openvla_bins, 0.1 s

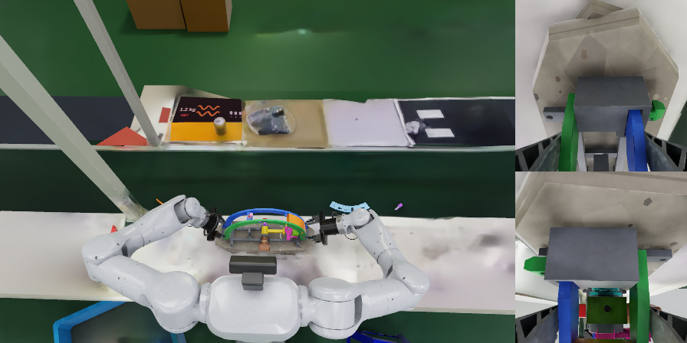R 198 254 1288, -86 26 45, -2 84 -54, 51. L -136 252 1297, 51 47 72, 2 -84 53, 52. Camera 1317, -2 -53 -85

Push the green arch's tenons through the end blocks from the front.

127 128 128 127 129 129 33 127 128 128 128 128 128 32
